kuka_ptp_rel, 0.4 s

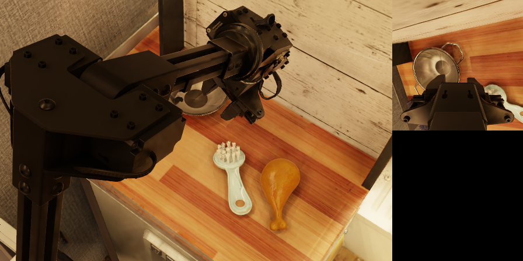R joints 0 21 12 26 55 -3, 351 55 56, 6 34 -94, -18 -92 -34, 29. Camera 16 -163 611, 43 33 -84, 61 -79 0

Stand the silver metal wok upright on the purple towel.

PTP_REL {A1 1.06, A2 3.20, A3 0.35, A4 1.19, A5 -3.60, A6 -0.83}
GRIP(28.2)
